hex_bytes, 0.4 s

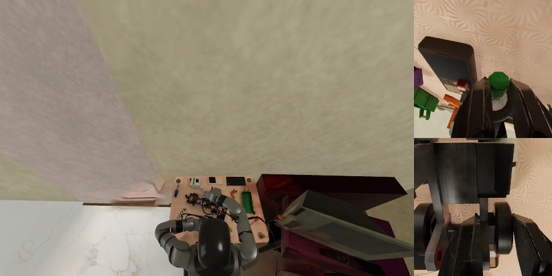R 79 1107 360, 1 100 0, 36 0 93, 23. L 51 1113 265, 40 84 38, -90 28 34, 14. Camera 1145, 2 77 64, 100 -2 0

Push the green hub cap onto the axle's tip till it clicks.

800800800800800800FFF80B7FD80B80F7FD7F9FFF
